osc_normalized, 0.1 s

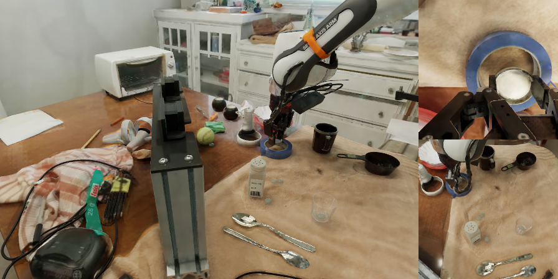R 589 -211 49, 1 0 -100, 27 96 1, 45. Camera 380 542 491, 46 -73 -51, -85 -53 -1

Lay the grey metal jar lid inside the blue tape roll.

[-0.002, -0.002, -0.002, 0.000, 0.000, 0.000, 0.86]
